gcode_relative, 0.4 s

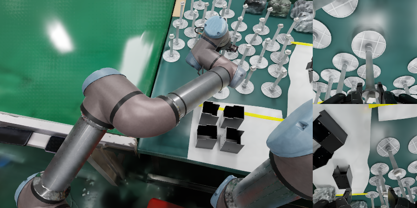R 566 -588 219, 59 -20 -78, 32 95 0, 65. L 786 -277 135, 49 -37 -79, 59 80 0, 28. Camera 9 8 880, 53 4 -85, 2 -100 -4

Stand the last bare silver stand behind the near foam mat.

T1 G91 G1 X0.0 Y0.0 Z0.0 A0.0 B0.0 C0.0 S65.5
T2 G91 G1 X-0.3 Y-0.7 Z-16.8 A0.0 B0.0 C0.0 S0.2
